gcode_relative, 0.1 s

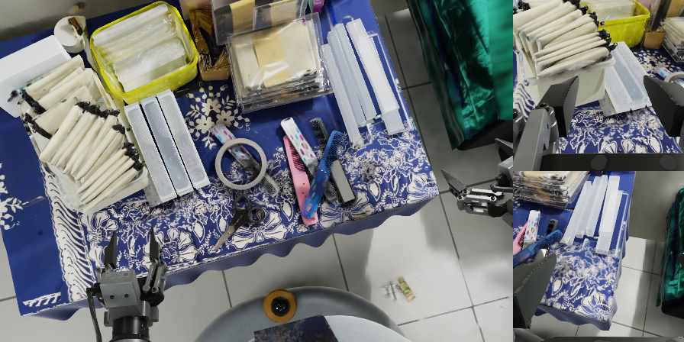R 290 -333 190, 76 23 -61, 27 -96 -2, 98. L 297 199 160, 91 -15 -39, -14 -99 5, 58. Camera 157 37 1153, 19 -5 -98, -24 -97 0

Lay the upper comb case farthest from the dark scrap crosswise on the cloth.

T2 G91 G1 X6.4 Y-4.4 Z-8.1 A-0.2 B3.0 C0.6 S33.2
